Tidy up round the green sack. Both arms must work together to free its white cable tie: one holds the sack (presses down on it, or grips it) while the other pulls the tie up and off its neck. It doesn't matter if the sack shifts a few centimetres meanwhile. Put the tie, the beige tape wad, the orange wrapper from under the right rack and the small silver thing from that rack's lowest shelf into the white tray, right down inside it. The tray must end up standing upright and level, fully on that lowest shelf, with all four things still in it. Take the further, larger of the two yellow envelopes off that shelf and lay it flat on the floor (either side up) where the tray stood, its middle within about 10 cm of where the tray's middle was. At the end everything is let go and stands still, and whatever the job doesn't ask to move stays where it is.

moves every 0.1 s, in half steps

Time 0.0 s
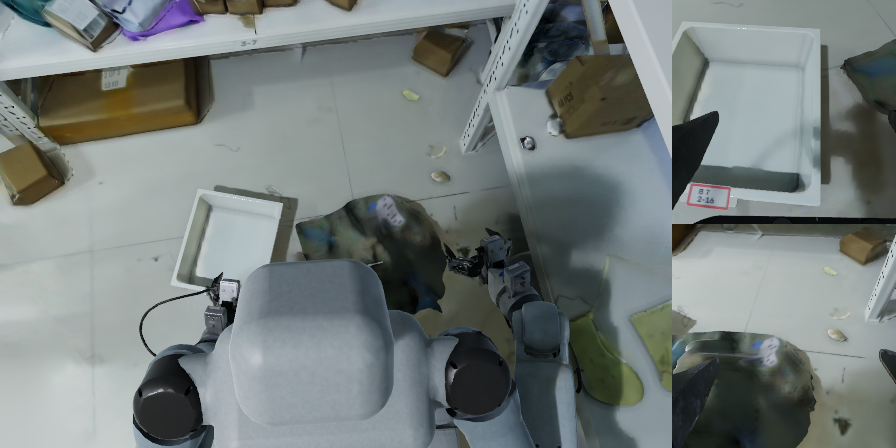C572 R569795336472557577594500534102e582746187 L439836324510560579599498489102e417756182

R490518503502492494460 L520500503500510500460
R480534505501486488460 L542500503500520502460
R470554506501478484460 L563500505500530504460
R463560509503472482460 L577502506500536504460
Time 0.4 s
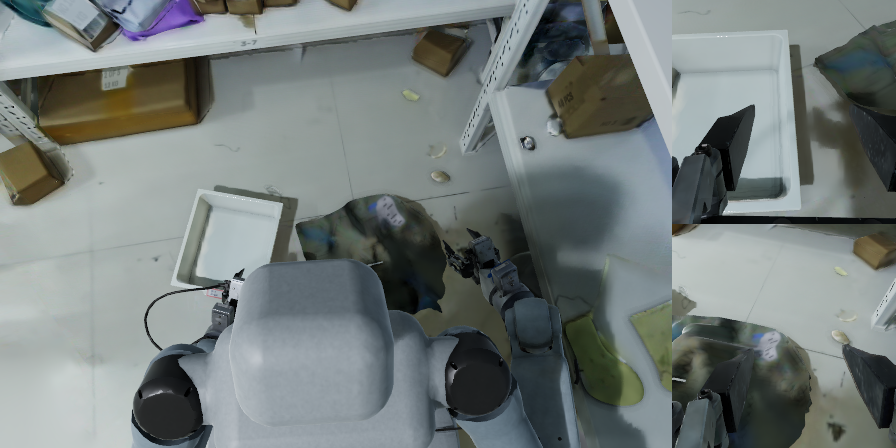C572 R565802337469559575589490545055e588746191 L448836325522560577596500473054e411758186

R458574507502464478460 L589500509500544504470
R454582507504460472460e575498559 L599498509500552504483
R450588506504456470467 L601496511500556506495
R446588502502454470481 L603496512500556506500
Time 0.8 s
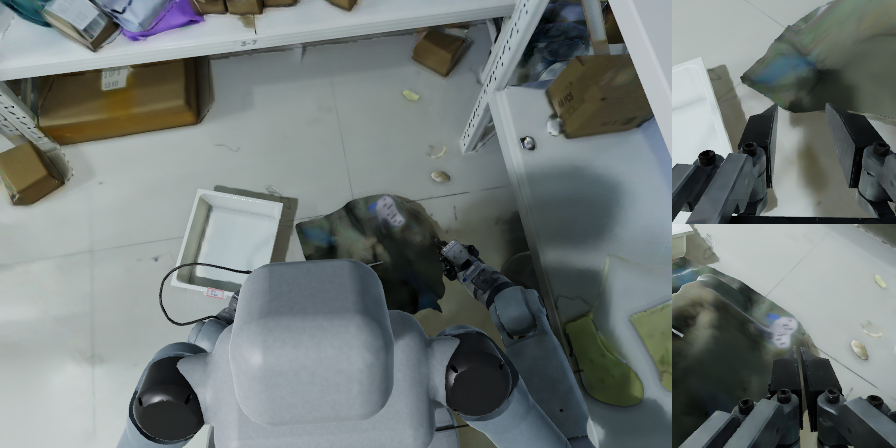C572 R555818338461564566567471568002e602746203 L468836325546562563579503439031e398763199

R450588504504456472500 L603492512500558506500
R450588504504456472500 L601490513498558506500
R454588503504460474500 L597490515499556508500
R456580505504464478500 L596488517499552508500
